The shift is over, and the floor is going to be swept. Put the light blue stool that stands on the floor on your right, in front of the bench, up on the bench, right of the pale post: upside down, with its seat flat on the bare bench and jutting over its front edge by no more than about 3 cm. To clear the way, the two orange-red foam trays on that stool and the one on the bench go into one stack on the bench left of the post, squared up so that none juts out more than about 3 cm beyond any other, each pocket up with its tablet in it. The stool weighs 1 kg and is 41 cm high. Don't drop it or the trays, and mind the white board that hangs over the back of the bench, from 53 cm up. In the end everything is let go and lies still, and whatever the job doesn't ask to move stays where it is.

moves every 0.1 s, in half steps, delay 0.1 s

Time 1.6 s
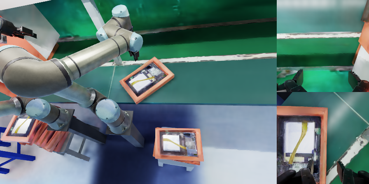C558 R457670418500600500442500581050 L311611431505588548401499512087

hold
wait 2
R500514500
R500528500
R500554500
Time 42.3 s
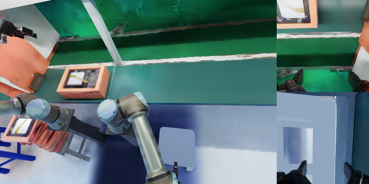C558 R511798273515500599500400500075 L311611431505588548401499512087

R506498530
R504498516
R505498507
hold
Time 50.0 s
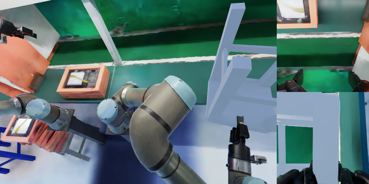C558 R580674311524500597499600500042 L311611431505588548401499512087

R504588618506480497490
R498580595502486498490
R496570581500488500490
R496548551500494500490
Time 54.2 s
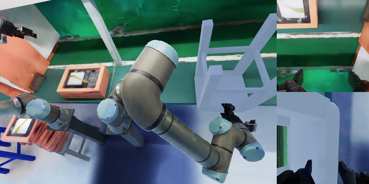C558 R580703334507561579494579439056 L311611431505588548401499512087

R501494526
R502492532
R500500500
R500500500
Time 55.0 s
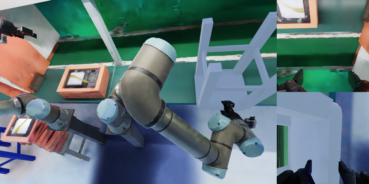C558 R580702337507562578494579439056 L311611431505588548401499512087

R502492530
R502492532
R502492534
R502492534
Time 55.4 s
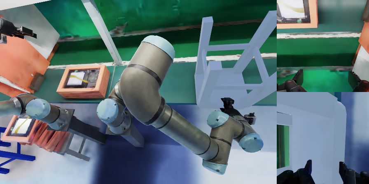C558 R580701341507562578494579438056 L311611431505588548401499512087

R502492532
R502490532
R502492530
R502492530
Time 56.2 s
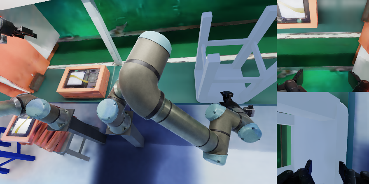C558 R581699348507562578494579439056 L311611431505588548401499512087

R500502500
hold
R498498486500500500531
R497494474500500500531
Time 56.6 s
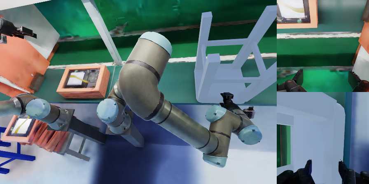C558 R581699347507562578494579439057 L311611431505588548401499512087

R496486452500500500530
R497480440500500500517
R495476424
R492474418
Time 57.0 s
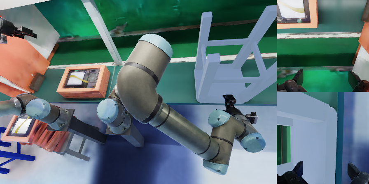C558 R580697339507562579494579439087 L311611431505588548401499512087

R493474424
R496478432
R498484452
R497488462
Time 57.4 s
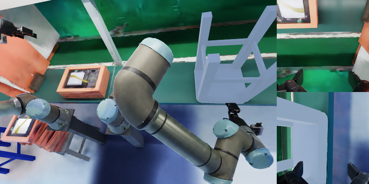C558 R579693326507562578494579439087 L311611431505588548401499512087

R498496484
R499498492
hold
hold
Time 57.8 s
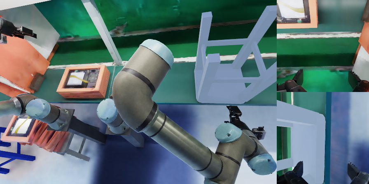C558 R578692322507562578494579439087 L311611431505588548401499512087

hold
hold
hold
hold
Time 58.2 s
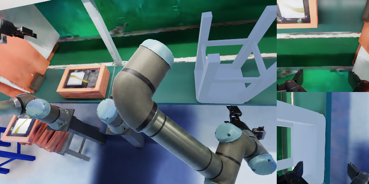C558 R578691322507562578494579439087 L311611431505588548401499512087

hold
hold
hold
hold
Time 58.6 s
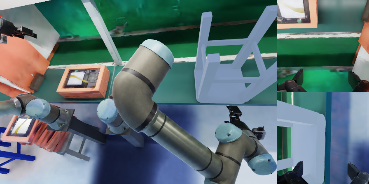C558 R578692322507562578494579439087 L311611431505588548401499512087

hold
hold
hold
hold
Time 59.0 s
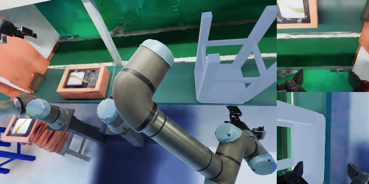C558 R578692322507562578494579439087 L311611431505588548401499512087

done
